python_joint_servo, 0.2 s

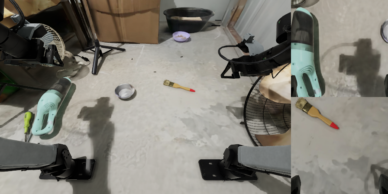R joints -17 74 80 -70 -18 -23, 290 -344 240, 49 17 -86, 20 -98 -8, 90. L joints 14 78 99 -84 6 12, 280 359 301, 47 1 -88, 0 -100 -1, 98. Camera -80 -1 545, 64 1 -77, 1 -100 -1
right.servo_j([-0.298, 1.294, 1.390, -1.218, -0.314, -0.404])
right.gripper.move(0.090)
left.servo_j([0.236, 1.366, 1.727, -1.458, 0.099, 0.210])
left.gripper.move(0.098)

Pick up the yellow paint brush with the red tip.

right.servo_j([-0.348, 1.336, 1.250, -0.989, -0.549, -0.648])
right.gripper.move(0.083)
